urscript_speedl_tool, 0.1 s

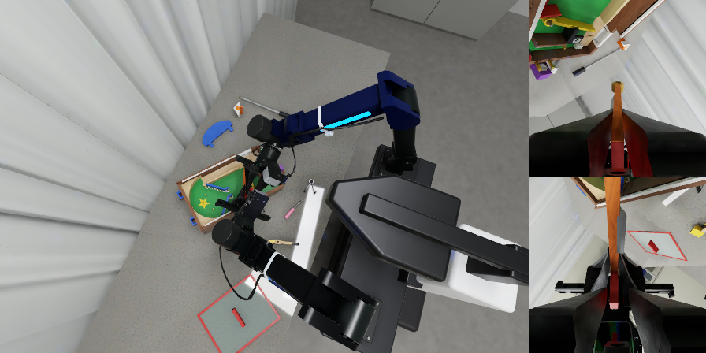R -38 732 165, -43 36 -83, 82 54 -19, 25. L -59 763 179, -1 37 93, -82 -53 21, 8. Camera 962, 0 96 28, 100 0 0

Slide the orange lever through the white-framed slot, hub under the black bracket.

speedl(in_tool([-0.002, 0.003, 0.009, 0.00, 0.00, 0.00]), a=5) # right
rq_move(180) # right
speedl(in_tool([0.000, 0.000, 0.000, 0.00, 0.00, 0.00]), a=5) # left
rq_move(255) # left
